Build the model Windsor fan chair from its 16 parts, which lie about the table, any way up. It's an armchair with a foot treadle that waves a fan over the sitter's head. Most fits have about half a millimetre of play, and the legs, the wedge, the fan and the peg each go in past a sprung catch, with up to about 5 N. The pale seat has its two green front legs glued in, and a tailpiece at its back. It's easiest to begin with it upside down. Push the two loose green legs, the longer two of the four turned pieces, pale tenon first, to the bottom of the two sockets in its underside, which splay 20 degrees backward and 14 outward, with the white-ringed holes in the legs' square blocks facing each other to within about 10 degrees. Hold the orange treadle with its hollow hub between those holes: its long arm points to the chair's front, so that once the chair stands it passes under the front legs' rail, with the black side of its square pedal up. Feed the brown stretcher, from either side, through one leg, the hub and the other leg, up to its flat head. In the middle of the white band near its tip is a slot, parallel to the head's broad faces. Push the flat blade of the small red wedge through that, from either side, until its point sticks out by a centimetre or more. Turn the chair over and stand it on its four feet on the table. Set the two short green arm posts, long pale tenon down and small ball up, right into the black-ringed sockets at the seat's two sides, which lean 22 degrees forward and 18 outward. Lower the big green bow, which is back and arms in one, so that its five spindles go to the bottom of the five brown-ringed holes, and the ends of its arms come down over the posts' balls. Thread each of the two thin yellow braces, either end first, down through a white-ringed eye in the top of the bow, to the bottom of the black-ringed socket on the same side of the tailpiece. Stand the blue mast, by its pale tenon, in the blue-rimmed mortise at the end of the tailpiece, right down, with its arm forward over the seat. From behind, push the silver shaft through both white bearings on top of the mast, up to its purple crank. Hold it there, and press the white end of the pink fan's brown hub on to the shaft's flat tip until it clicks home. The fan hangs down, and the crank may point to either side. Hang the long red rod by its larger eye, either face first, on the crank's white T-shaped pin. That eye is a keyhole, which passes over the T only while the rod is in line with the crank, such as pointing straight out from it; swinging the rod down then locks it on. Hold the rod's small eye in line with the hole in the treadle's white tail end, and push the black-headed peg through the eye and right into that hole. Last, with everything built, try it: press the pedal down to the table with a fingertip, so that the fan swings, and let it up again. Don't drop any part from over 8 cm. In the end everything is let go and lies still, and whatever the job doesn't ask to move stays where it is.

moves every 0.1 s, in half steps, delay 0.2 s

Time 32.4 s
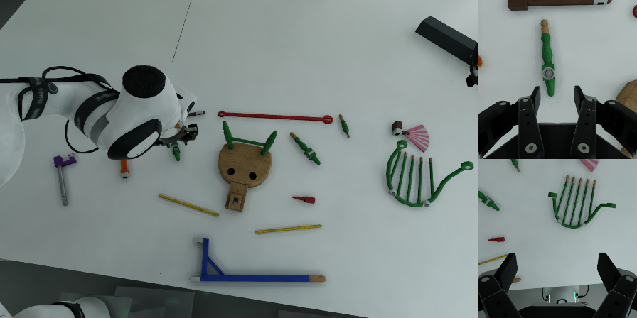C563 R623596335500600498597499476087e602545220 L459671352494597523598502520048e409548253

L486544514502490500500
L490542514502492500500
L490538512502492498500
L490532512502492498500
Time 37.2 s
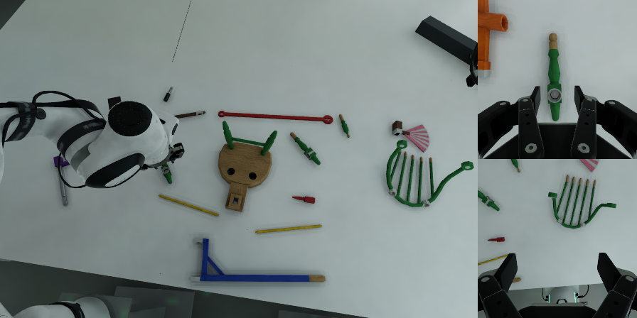C563 R623596335500600498597499476087e602545220 L449678339490597523593501537048e404546247

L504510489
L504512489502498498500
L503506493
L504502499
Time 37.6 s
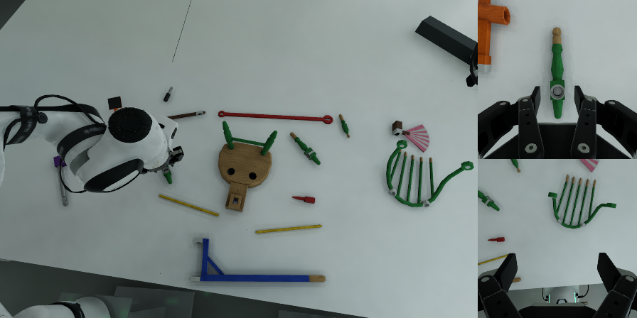C563 R623596335500600498597499476087e602545220 L449680337489597523592501538048e403546246

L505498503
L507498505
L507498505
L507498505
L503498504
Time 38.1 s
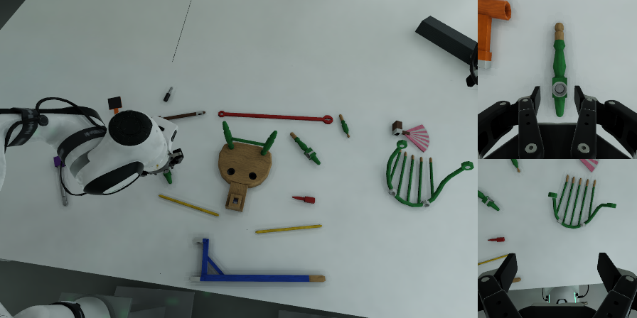C563 R623596335500600498597499476087e602545220 L449681336489597522592501539048e404546246

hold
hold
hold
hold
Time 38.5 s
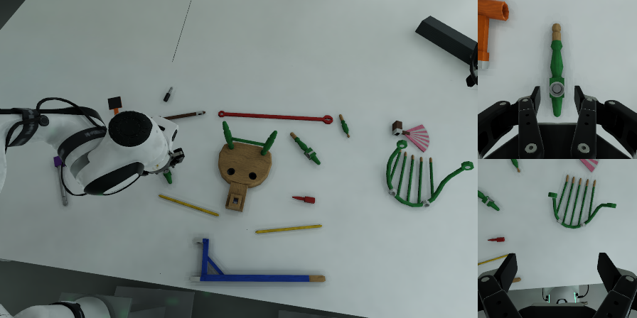C563 R623596335500600498597499476087e602545220 L450681336490597523592500539048e404546246

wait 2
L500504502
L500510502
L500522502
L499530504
